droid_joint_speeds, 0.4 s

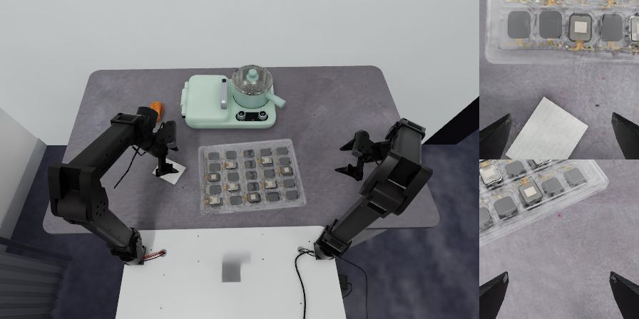R joints -36 98 73 -75 -37 -108, 279 -384 125, 24 57 -79, 92 -39 0, 87. L joints -9 91 67 -57 23 73, 294 187 112, 3 -41 -91, -99 -10 1, 86. Camera -145 -11 916, 48 -3 -88, -3 -100 2

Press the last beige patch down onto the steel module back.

done
